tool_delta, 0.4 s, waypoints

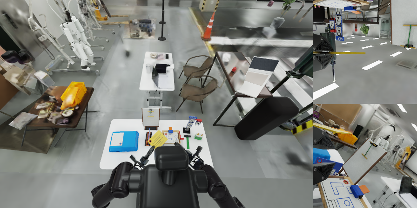R 206 1130 420, -62 20 76, 54 81 24, 27. L -7 1137 389, 58 -28 76, -20 -96 -20, 4. Camera 1420, 1 79 62, 100 -2 0

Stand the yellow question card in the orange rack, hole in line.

R465454490515490516499 L496504505499498500496
